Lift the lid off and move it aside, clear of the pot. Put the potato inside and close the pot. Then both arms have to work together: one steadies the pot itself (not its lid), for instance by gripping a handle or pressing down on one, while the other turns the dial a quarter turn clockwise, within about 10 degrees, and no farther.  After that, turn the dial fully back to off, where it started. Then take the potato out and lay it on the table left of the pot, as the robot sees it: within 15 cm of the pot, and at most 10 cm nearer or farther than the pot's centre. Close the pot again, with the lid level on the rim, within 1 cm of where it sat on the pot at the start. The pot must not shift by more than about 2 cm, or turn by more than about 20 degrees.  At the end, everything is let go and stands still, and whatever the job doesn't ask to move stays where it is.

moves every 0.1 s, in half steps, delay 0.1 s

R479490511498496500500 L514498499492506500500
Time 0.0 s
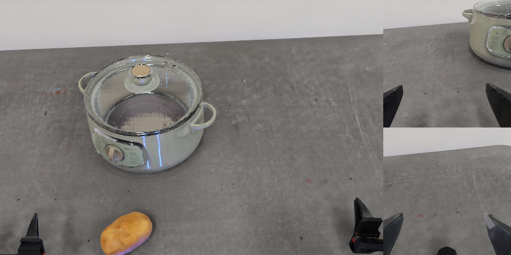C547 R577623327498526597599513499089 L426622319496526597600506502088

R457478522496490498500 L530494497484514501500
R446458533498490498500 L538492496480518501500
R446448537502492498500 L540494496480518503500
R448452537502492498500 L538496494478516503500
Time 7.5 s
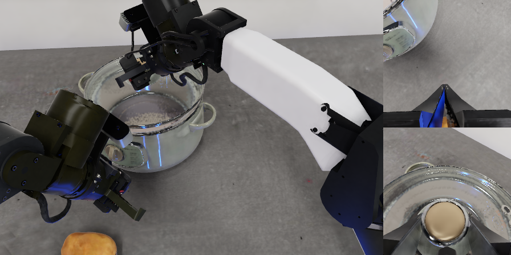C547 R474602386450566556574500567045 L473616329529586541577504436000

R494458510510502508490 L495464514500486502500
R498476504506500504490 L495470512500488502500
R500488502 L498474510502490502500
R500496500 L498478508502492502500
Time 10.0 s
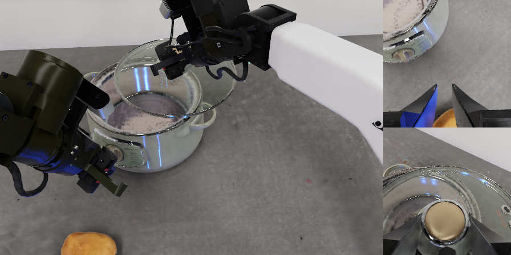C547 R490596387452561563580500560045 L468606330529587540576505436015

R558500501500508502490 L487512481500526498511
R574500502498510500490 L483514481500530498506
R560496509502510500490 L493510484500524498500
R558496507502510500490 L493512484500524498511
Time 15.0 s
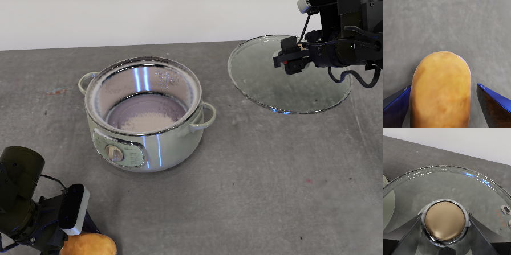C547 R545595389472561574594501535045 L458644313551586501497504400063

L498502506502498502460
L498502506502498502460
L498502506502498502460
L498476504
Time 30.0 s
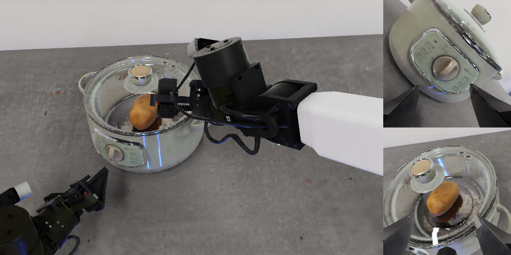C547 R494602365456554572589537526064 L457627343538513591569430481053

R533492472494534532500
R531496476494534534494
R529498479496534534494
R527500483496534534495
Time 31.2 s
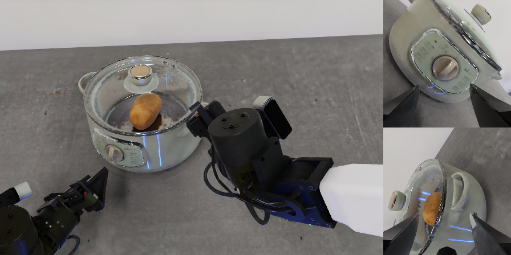C547 R506609356475541588552582476054 L457627343538513591569430481053

R510516506502530534500
R510518508502530534500
R508520508502530536500
R507520516504530536500
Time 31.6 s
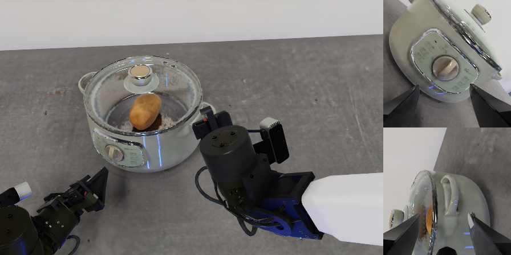C547 R507614357483537591529590468051 L457627343538513591569430481053

R505522524504528534500
R504520534503520524495
R502512536503512516495
R504506534504508508500
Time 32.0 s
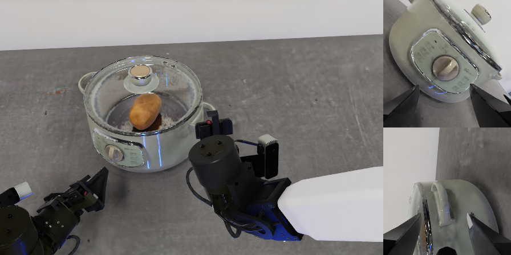C547 R507619362490534594508594467048 L457627343538513591569430481053

R499504522502504504500
R497502518
R499502516
R501504516
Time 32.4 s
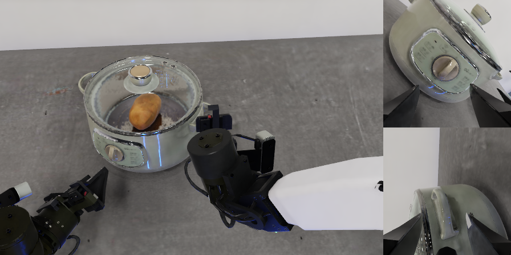C547 R507620366492533594504595468047 L457627343538513591569430481053

R499504514
R499502514
R499502514
R500502510
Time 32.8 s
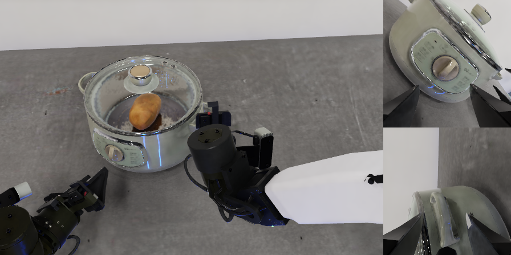C547 R507621369492533594503595468047 L457627343538513591569430481053

R500500504500498498460
R500498500500498498460
R500498500500500498468
R502498500500500498486
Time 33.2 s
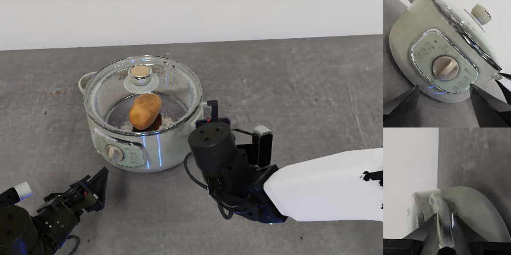C547 R507622370491533594503594467015 L457627343538513591569430481053

R502498500500500500486
R502498500500500500486
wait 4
L509502518
L516504533
L516508535
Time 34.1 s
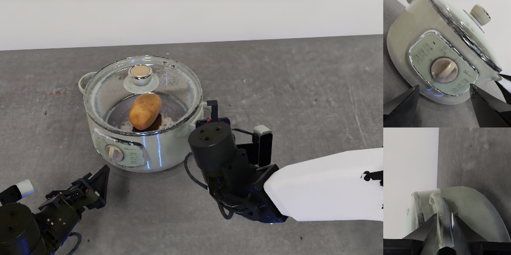C547 R507622370491533594504594467015 L458627345539512591569430480053

L513510529
L511510525
L509510520
L505508516
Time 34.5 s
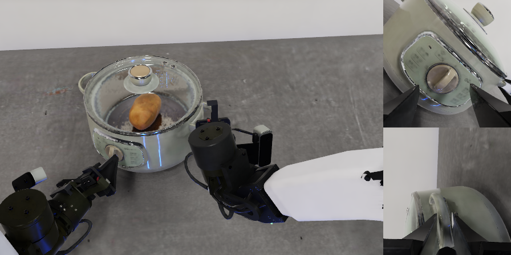C547 R507622370491533594504594467015 L461627351539512591569430480053

L505508514
L505508514
L507508514
L505508512
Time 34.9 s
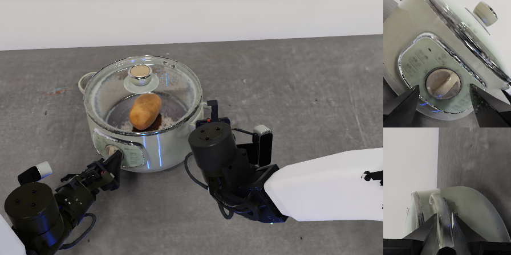C547 R507622370491533594504594467015 L462628354539512591569430480053

L504508506496498500495
L502508502496498500495
L500506502498500500494
L500502502498500498494
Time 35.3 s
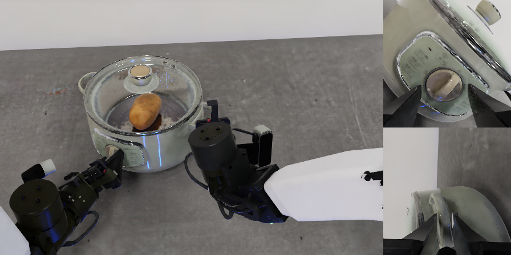C547 R507622370491533594504594467015 L462629355539513591569430481049

L500502500498500498494
L500504500498500498494
L502502500498500500494
L500502500500500500494
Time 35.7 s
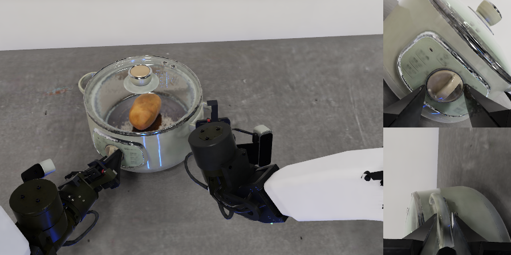C547 R507622370491533594504594467015 L462629355539513591569430481041

L500502500500500500494
L500500500500500500495
L500502500500500500495
L500502500509502520507
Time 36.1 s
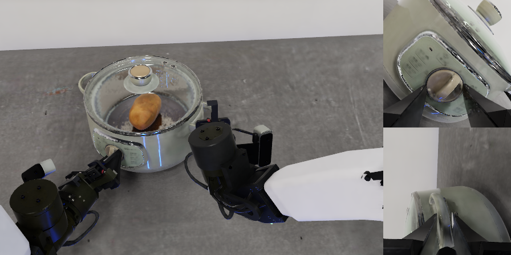C547 R507622370491533594504594467015 L462629355539513591569430481039

L500500500518504543500
L500500500527508565500
L500502500532510578500
L502502500536512586500
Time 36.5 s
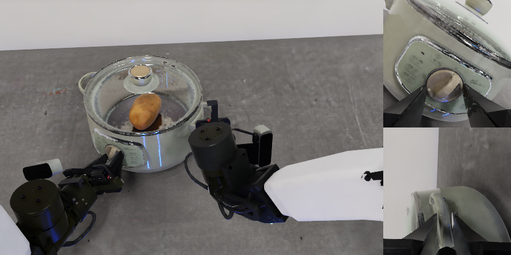C547 R507622370491533594504594467015 L462629355538513591584453472039

L500500500536512588500
L502500500536512586500
L502500500536512586500
L502500498538512586500
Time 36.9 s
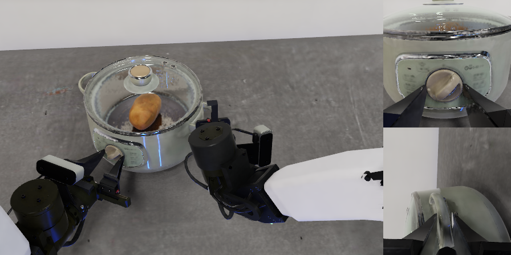C547 R507622370491533594504594467015 L462629355538514591592508461039

L504500498538514586500
L504498498532512578500
L504500498529512568500
L506500498516508541500
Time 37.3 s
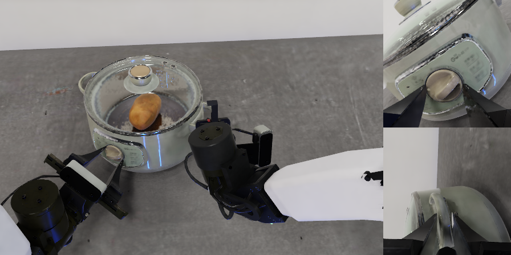C547 R507622370491533594504594467015 L462629355537514592572558462039

L506500498507506518500
L506500498502504504500
L506500498
L506500498
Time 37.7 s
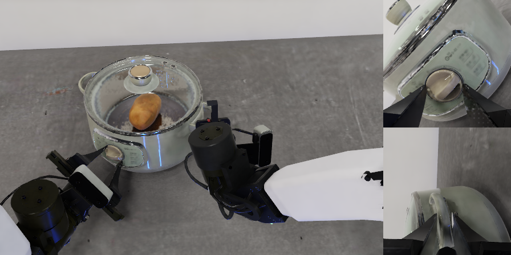C547 R507622370491533594504594467015 L462629355537514592563569464039

L506500498
L506500498
L506500498
L506500498
L506500498
L506500498
L506500498
L504500498
L504500498
L504500498489500477500
L504500498480496455500
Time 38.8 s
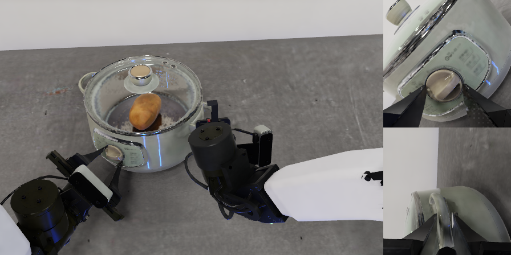C547 R507622370491533594504594467015 L462629355538513592564568464039

L502502498469492430500
L502500498464490416500
L502500500461488408500
L500500500461488406500
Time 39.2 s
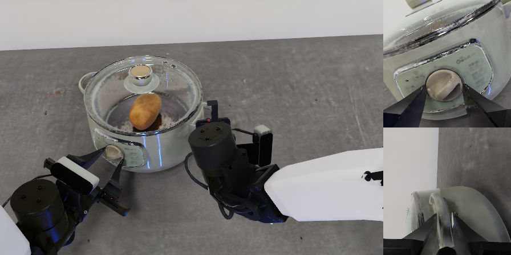C547 R507622370491533594504594467015 L462629355538513591587529460039

L500500500461488406500
L500500500461488408500
L498500500461486408500
L498500500461486408500
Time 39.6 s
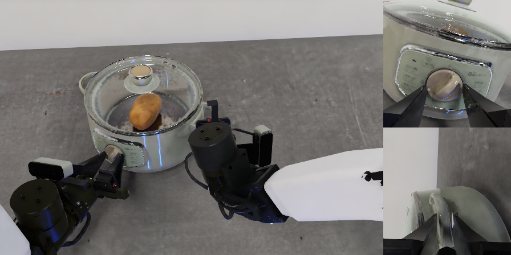C547 R507622370491533594504594467015 L462629355539513591589467467038

L496500502464488418500
L496500502468488428500
L498502500480492457500
L496502502491494482500
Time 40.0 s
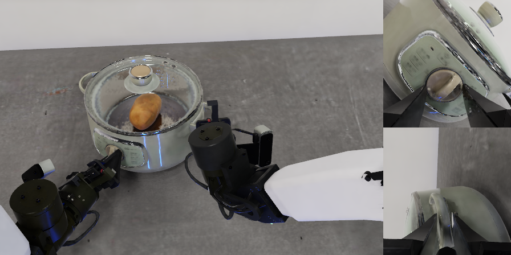C547 R507622370491533594504594467015 L463629355539513591566427482038

L494502502496496494500
L494502502
L494502502
L496502502
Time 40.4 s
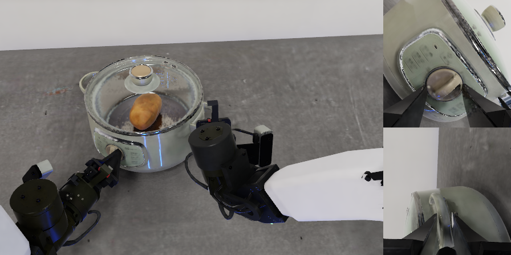C547 R507622370491533594504594467015 L463629355539513591560421485038

L496502502
L496502502
L496502502
L496502502
L496502502
L496502502
L496502502
R498500500500500500526 L496502502500498502514
R498500500500500500526 L496502502500498502513
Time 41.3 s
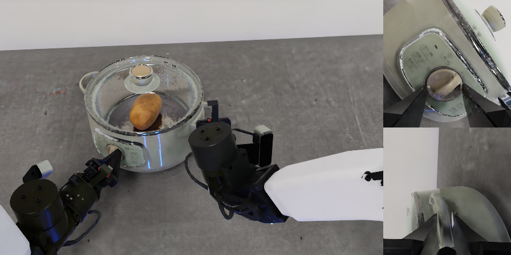C547 R507622370492533594504594467017 L463629355539513591560421486040

R496502498500498498520 L494498500502498502507
R492510494496494496500 L496494500
R492510494496494496500 L496494500
R492510496496494496500 L496494502
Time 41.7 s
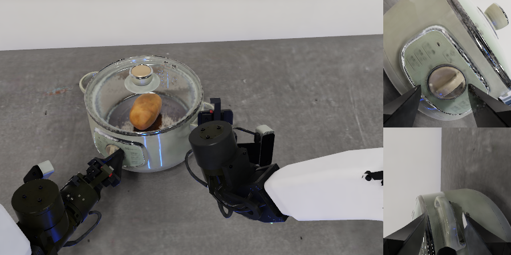C547 R508620371493531595501595469039 L463629355539514591560421486050

R494506498 L496496500
R499494472498496496500 L487492475
R505482446500496494500 L478488453500498502500
R505468444501488482500 L478476453495500516500
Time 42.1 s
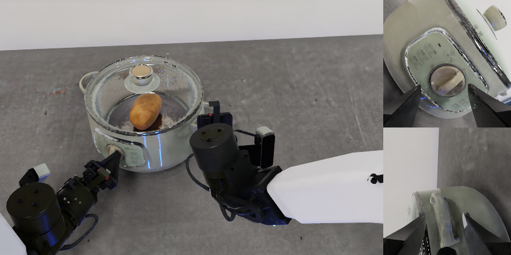C547 R508621367491533594504594467039 L461629352538514591561422487050

R506464460499482472500 L480468465489500529500
R505466478498476466506 L485478479480500537506
R501474488498472462506 L489496489472500541506
R498478494500470462505 L492496496472502543506
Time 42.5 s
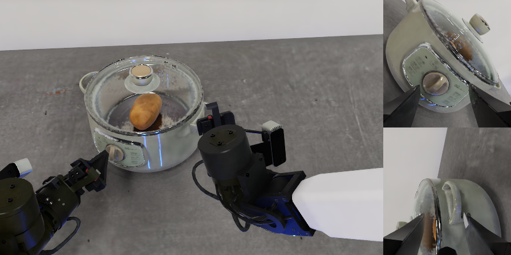C547 R508613360484535592523592469043 L458620346535523591572432490053

R498476498500472462500 L492492496472502543500
R496474500502472464500 L490490494474504541500
R494474500502470464500 L488488493474506539500
R492476502504470464505 L488486493474508537506
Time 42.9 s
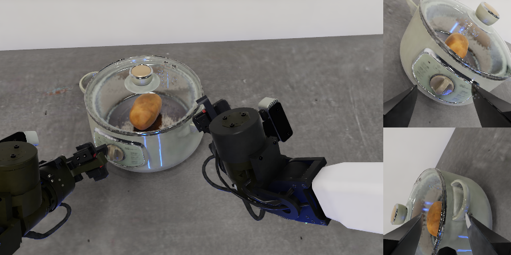C547 R507609360476539589548584476046 L456616347528544585587451497057

R490474502504470464505 L490484494474510537506
R488476503506470464505 L490484492474512537506
R488476505506468466500 L488484491472512535500
R486476509508468466500 L488484491472512533500
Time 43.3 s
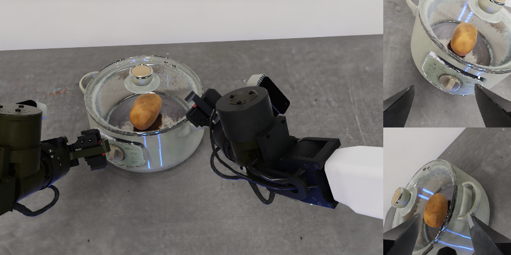C547 R505604360469543585569572489051 L454612346521561576596471497064

R484476509508468466500 L488484491472514533500
R479478511508468466505 L488484491470516531506
R477482513508468466505 L486484491470518531506
R475484515510468468505 L486484491469518528506
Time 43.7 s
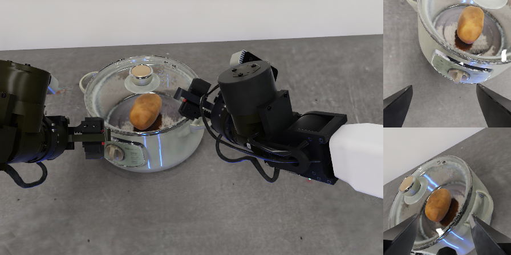C547 R502600362461547579582556507055 L453607346514576563599489491069

R475482515510468468500 L485484489469518526500
R471484519512468469500 L485486489469520522500
R469484518511468471500 L485486489469520520500
R467486520511466471505 L489490489473516515500
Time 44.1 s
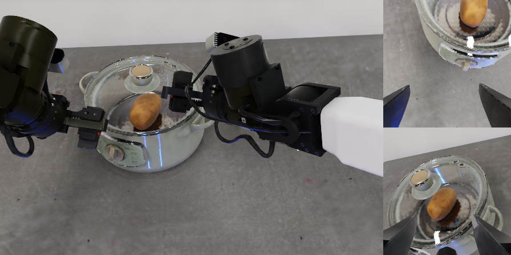C547 R497597365455550574588538527058 L450604346508588547598502480073

R467486522511466471505 L493494488479514511500
R465486524513466471505 L497496490488508505500
R467490522513470475500 L498498492494504502500
R477494517509478482500 L500498496496500500505
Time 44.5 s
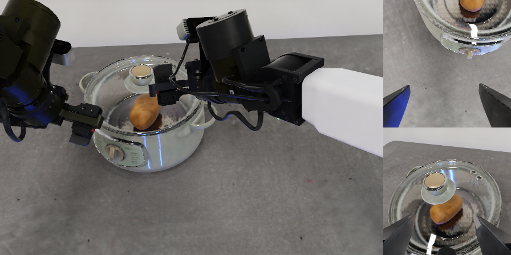C547 R491594369450554568586520548064 L449603345504593537596507472073

R481494513507482486500
R481492513507484488500
R481492513507486488500 L502498496
R483494511504486490500
